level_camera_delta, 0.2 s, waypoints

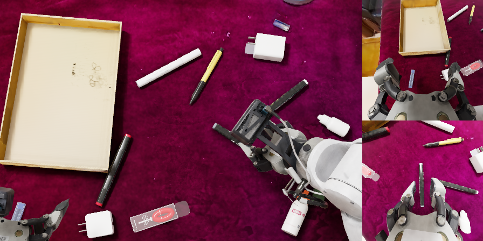R 128 853 181, -56 72 40, 59 0 81, 36. L -258 795 69, 11 56 82, 99 1 -13, 120. Camera 911, 0 97 24, 100 0 0

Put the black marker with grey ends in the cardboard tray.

R497507498500498499499 L498504492500500500500
